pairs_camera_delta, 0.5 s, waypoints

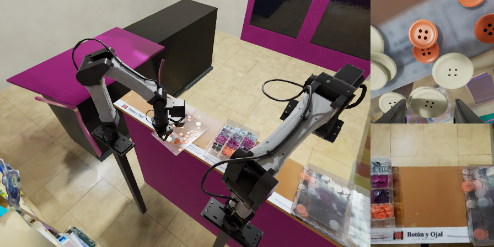R 366 7 657, 28 27 92, 80 46 -38, 98. L -104 56 1004, -3 65 76, 47 68 -56, 35. Camera 827, 0 -65 -76

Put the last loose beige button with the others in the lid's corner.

R: position x=+0 y=+0 z=+0 | L: position x=+25 y=-24 z=-13 rotation rx=+0.3 ry=+0.8 rz=-4.9 grip=+10
